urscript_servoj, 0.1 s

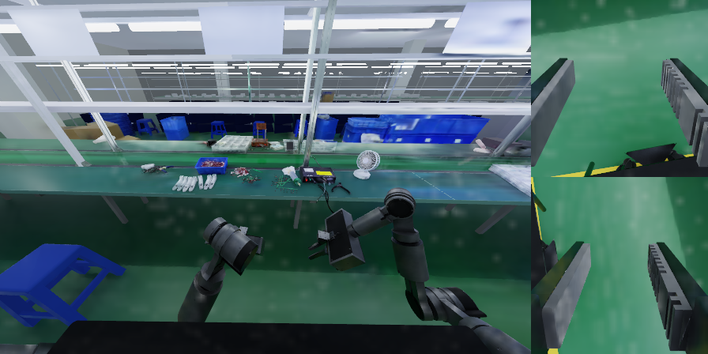R joints 141 -78 -101 -102 58 123 -32, 443 -160 125, 15 49 -86, 97 -23 4, 28. L joints -98 -127 150 -110 39 123 -25, 469 81 110, 44 -8 -89, -18 -98 -1, 41. Torso joints 533. Base. Camera 138 2 638, 84 1 -54, 1 -100 0
servoj([2.4608, -1.3613, -1.7644, -1.7738, 1.0204, 2.1499, -0.5651]) # right
rq_move(178) # right
servoj([-1.7064, -2.2231, 2.6141, -1.9269, 0.6865, 2.1447, -0.4344]) # left
rq_move(140) # left
set_torso([0.533])
set_base([0.000, 0.000, 0.0000])

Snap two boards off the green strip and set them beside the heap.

servoj([2.4845, -1.3777, -1.7724, -1.7570, 1.0341, 2.1908, -0.5672]) # right
servoj([-1.7386, -2.2351, 2.6339, -1.9001, 0.6562, 2.1806, -0.4765]) # left
rq_move(143) # left
set_base([0.000, 0.000, -0.0003])
